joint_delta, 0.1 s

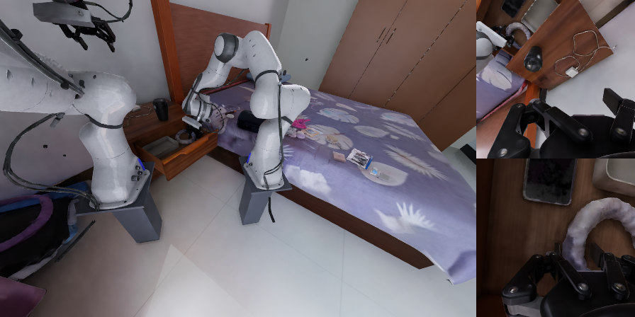R joints 18 58 14 -106 21 163 41, 489 42 -148, -11 29 -95, 61 77 17, 55. L joints 4 -62 9 -161 2 127 7, 350 365 397, 48 -2 -87, 0 100 -2, 88. Camera -507 3 538, 71 -25 -65, -22 -97 12

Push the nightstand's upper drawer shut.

R496480501483501497499499 L500500500500500500500501
